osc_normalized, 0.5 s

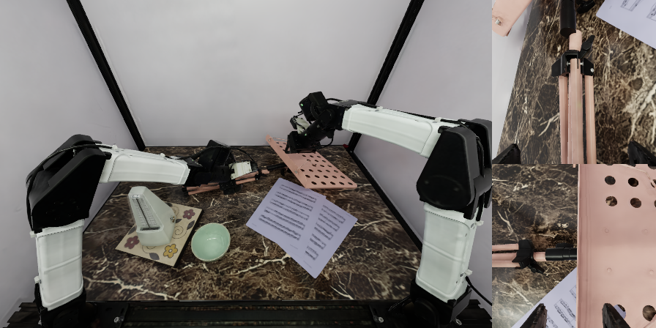R 470 -173 176, 48 27 -83, 24 -96 -17, 47. L 423 37 94, 63 -44 -64, -76 -22 -61, 85. Camera -86 1 580, 76 1 -65, 0 -100 -1

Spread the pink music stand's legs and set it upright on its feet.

[0.012, 0.007, -0.013, 0.004, -0.003, 0.001, 0.03, 0.011, -0.010, 0.001, 0.006, 0.002, -0.002, -0.79]
